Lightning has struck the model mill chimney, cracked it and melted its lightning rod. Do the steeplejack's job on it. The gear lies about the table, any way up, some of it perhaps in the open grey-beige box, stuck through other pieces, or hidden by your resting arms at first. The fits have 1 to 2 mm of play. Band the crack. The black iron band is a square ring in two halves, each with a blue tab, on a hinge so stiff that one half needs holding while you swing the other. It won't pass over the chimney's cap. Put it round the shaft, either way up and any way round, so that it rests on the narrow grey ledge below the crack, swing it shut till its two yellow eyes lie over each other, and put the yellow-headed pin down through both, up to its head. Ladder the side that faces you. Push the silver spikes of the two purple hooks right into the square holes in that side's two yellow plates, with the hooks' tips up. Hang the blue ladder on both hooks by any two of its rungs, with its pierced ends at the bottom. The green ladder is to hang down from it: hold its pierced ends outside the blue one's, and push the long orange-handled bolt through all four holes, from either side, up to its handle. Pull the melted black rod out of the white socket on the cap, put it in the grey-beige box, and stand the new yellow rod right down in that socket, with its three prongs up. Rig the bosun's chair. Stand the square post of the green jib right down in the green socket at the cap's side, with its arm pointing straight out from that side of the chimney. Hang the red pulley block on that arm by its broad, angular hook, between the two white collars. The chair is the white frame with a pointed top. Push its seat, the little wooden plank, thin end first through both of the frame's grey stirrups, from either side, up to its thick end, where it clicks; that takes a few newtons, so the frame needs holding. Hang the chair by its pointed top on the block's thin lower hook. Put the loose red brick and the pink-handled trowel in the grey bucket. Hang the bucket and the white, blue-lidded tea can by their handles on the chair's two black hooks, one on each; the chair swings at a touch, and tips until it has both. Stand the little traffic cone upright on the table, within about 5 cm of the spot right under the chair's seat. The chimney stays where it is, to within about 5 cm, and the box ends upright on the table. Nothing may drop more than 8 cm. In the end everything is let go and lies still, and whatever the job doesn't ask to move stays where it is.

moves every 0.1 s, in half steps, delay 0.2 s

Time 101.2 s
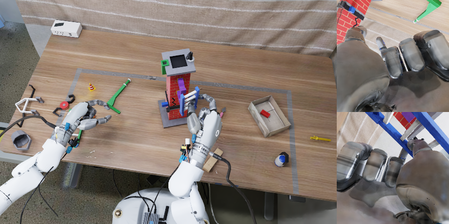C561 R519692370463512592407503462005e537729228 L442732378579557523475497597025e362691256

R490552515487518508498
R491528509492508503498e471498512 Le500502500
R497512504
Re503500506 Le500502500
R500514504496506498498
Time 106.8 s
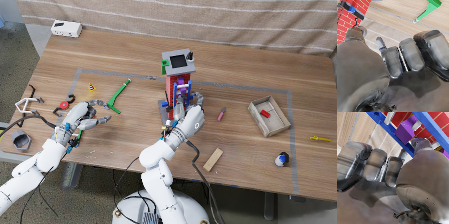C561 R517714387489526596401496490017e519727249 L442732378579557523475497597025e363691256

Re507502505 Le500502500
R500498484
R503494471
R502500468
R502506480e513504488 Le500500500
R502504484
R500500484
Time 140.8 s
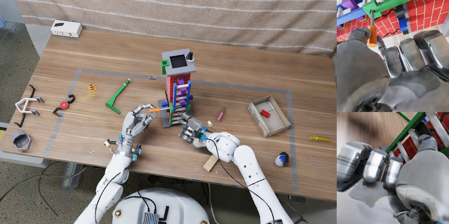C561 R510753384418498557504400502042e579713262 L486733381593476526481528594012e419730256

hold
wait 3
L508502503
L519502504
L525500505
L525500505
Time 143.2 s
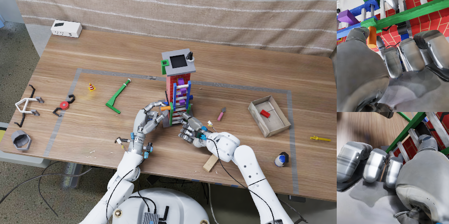C561 R510753384418498557504400502042e579713262 L497733383594476526482528594023e425730260

hold
hold
L471488497
R500502500 L445472497
R500502500500498502514 L434472504495496513500
R500502500500498500513 L438480507491492523500
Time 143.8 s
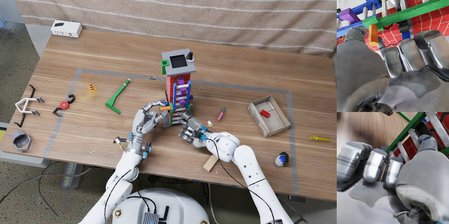C561 R510753384418498557504400502042e579713262 L494732383594475526482529594024e423729259

R509504473500500498510 L439490515490488531500
R513502442 L442502521488486534500
R516494432510498499500 L441510529488488534500
R517482438522498495500e539484421 L442516535488490532500
R511484456518498496500e529484442 L455510528492492521500
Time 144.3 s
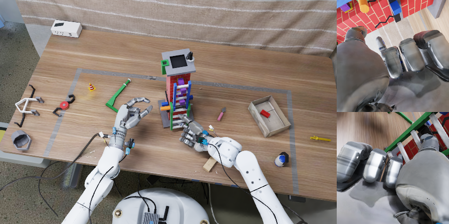C561 R511752378417496556504400500049e581713256 L480731387594501535467532589024e410728253

R506484463518496496496 L459510529494492521500
R509470473526498495500 L454522538493490525500
R509472475524498495500 L450518540493490523500
R506468479524498495500 L454518540492492521500
R510456487528498495500 L453524542493492523500
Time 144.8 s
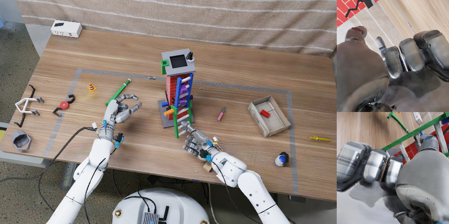C561 R513746368416489553499402479048e587710241 L467738396587527541452531582024e403726257

R511446491528498499500 L451526542493492525500
R514436498530498498495 L451528542491492525500
R510430501534498498495 L453530544491492525500
R508432503532498498500 L459528541491492523500
R508432503532498496500 L461530541491492523500
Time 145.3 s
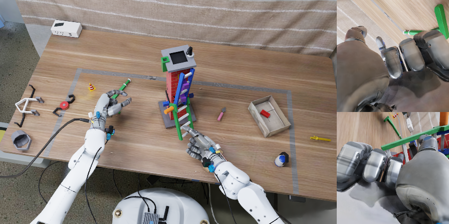C561 R515740364414484548495408461044e589708234 L456745405577546544441527576024e400724264

R512440501532498494500 L461532543491492525500
R512444503528498497500 L464530539491492523500
R507460495526496495494 L466530538489492526500
R508454497531496492494 L463534543487490530500
R500500500500500500500 L500500500500500500500
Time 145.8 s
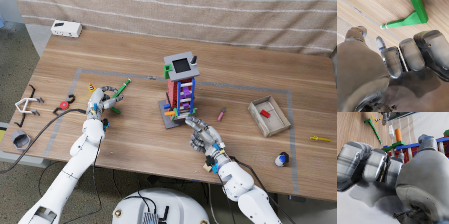C561 R516724365412475540493423437041e590706231 L445755414562565544430520569024e400722274

R500500500500500500500 L500500500500500500500
R496488497508498497500 L486516502497496506500
R502490500 L491504509
R500504498 L500494504
R500504498
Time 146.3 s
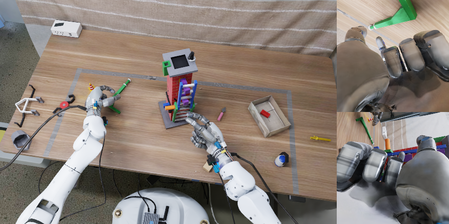C561 R517719365411473537492429430036e590706230 L442758417555572543427517566024e401721279

R500504500
R500504500
R500504500
hold
hold
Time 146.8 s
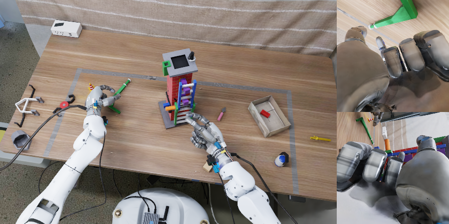C561 R517719365411473537492429430036e590706230 L442758417555572543427516566024e401721279

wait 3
R504480498516498496493 L495508509495496513500
R506458497531496492493 L488516518491494523500
R506472499520498496500 L498508514494496515500
R506478501516500498500 L498508514494496515500
R504470500522498495500 L493514513492496517500
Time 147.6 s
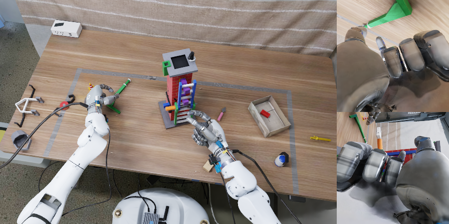C561 R517714364409472532491439421029e589707230 L440760419546578542423511563024e403720283

R506468501522498495500 L496510515494496517500
R504482502512500499500 L499506508497498510500
R502486502510500499500 L501508506497498508500
R500484500512498497500 L495508507495498509500
R504482502512498499500 L497506508495498509500
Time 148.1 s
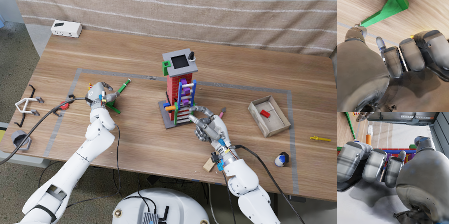C561 R518709364408471526490452413029e588708231 L438762422534585540420504560024e406717290

R504482502512500499500 L497506506497498508500
R502484502512500499500 L499508506497498508500
R502484502510500499500 L497510506497498508500
R502488502508500499500 L497506506497498506500
R500492500 L498504502
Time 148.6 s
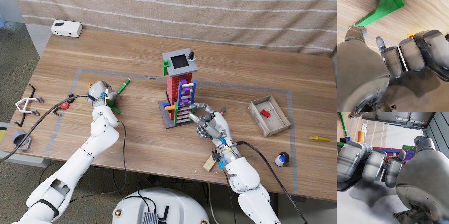C561 R519705364407470523490460409029e587710232 L437763423527588538419500558024e408716293

hold
hold
hold
L502520502
L505532505
L507534505500498500500
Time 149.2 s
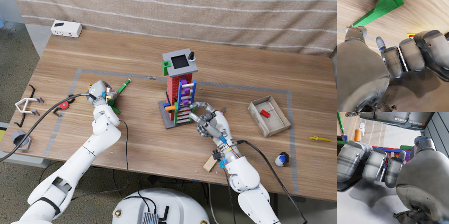C561 R519704364407470522490463408029e587710232 L437764424525589537418499558024e409716295

L505528505
L504514503
L500510502
L500510504
L500514504
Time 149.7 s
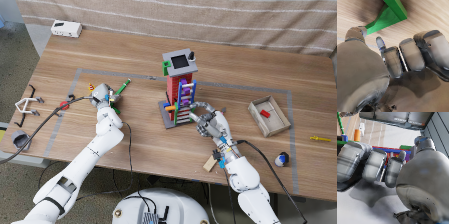C561 R519704364407470522490463408029e587710232 L438771425525589537418499557024e413716295

L500514504
L502512504
L502510504
L500508504
L500502502500498498474
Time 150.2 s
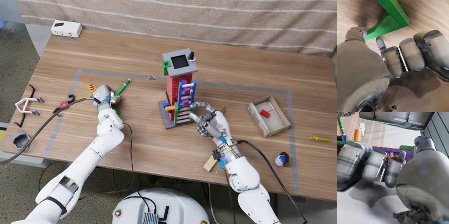C561 R519704364407470522490463408029e587710232 L439774426525589537418499557024e414716296

L500500502500498498474
L498498502500500500491
L498498502500500500491
L498498500500500500491
hold
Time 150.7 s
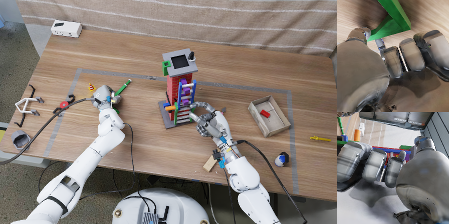C561 R519704364407470522490463408029e587710232 L439775426525589537418499557012e415716296

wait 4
L500474500500502498491
L500448498502502496491
L495436493508512487491
L494444483511520476491
L480450470511522473491
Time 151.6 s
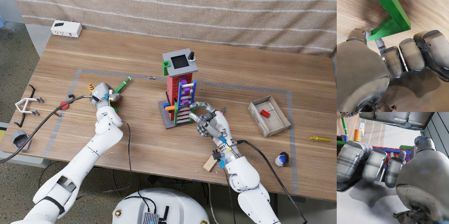C561 R519704364407470522490463408029e587710232 L440766425531587538420503560012e409716293

L482446468513522472491
L480438466513522472491
L480438464511522474491
L481458476508512485491
R471492497502500498500 L483464480507508487491
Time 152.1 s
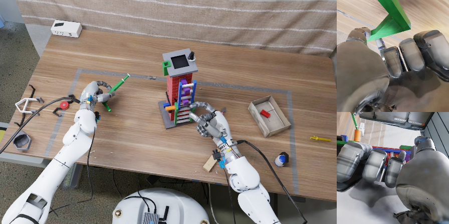C561 R519704364407470522490463408029e586710233 L437752417560572535437514576012e392715280

R443486495506498497500 L493460475506512483491
R424478489508496499500 L485452476508514483491
R447484494 L486466484507510489491
R445484499504498500500 L486466482507508489491
R436484502506498497500 L491456475506512485491
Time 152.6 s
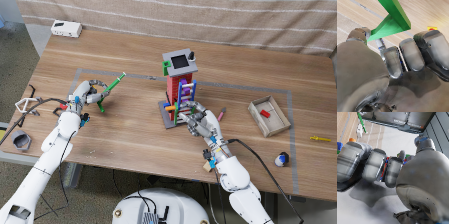C561 R509701363406471520490466406029e584713234 L435743412571562533446517583012e384713272

R425478499506498497500 L487448473506514483491
R448482500 L488462481507508489491
R446482504504498500500 L486464482507508489491
R437484510506498497500 L491456473506512485491
R427480509508496499500 L484446472508512483491
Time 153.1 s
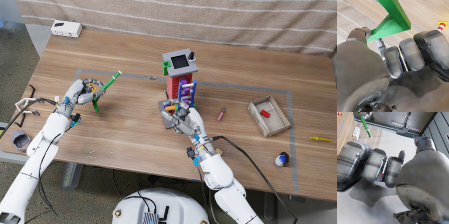C561 R494698363405473519489471405029e578718240 L434732406582550527459519589012e380711267

R449486508 L486462482505508489491
R449488512504498500500 L486466482505508489491e487490490
R440488517505500495500 L489454475506512485491
R428482519506498497500 L486448471508514485491
R447486514 L487462479507508489491
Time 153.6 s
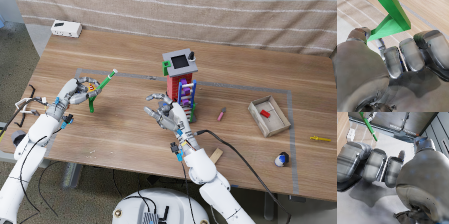C561 R480694366405474516490476403029e571721246 L433722400590539521470519593012e378710263

R448488516504498498500 L488462481505508487491
R440488521507500495500 L491454473506512483491
R430482524508498497500 L487446473508512483491
R450488518 L488464481505508489491
R450488520506498497500 L490464481507508489491
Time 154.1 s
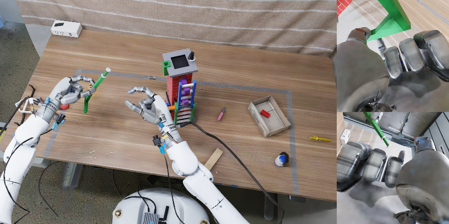C561 R465691370404476514490482402029e562724256 L431710394596525512483517597012e376709261

R441490527507498495500 L491454475508512483491
R435486528508498497500 L489452475506512483491
R450486522506500497500e458498533 L488462485505508489491
R460490519506498497500 L490466487507508489491
R466494518506498497500 L492470487505508489491
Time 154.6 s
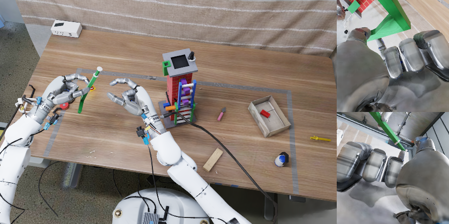C561 R452688376403478512491488401029e553724266 L429700388599513503495514599012e377710261

R470496516506498497500 L493474489505506491491
R475496511504498498500 L493476493505504493491
R481498510504500498500 L495482495503504494491
R483498508 L495484495501502494491
R485498508502500498500 L495486495502502496491
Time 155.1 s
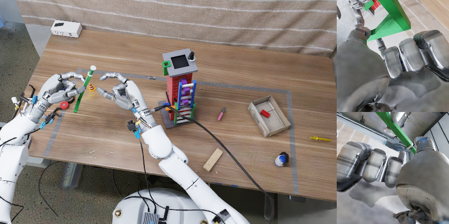C561 R444686379403480510491492401029e546723272 L428693384600506497502511599012e377710262

R487498508 L495486495502502496491
R487500508502498498500 L495488495503502496491
R487502508 L496488497503502496491
R493500505 L498492498
L498496500
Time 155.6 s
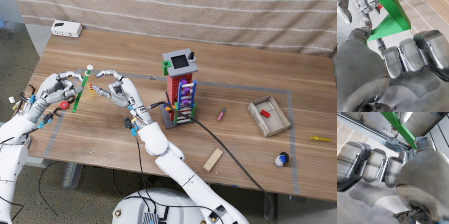C561 R441685381402481509492494400029e544721275 L427690383600502494506509599012e378710262

hold
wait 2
R486498502502502500500
R474494505
R472490503500502500500
R478492505
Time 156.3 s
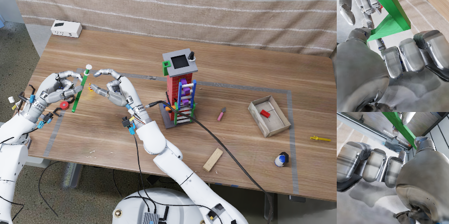C561 R439685382402481510491495401029e542721276 L427690383600501494506509599012e378710262

R486494504
R488496503
R486498504
R484498502
R484498502
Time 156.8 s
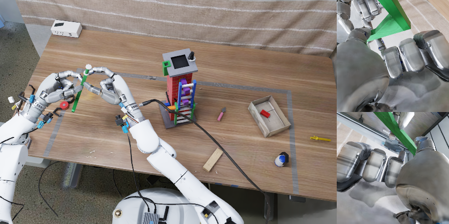C561 R434683382402481510490495401029e539720278 L427690383600501494506509599012e378710262

R490500503
R496500502500502498471
R500500502500502498471
R502500500500500500491
R502500500500500500491
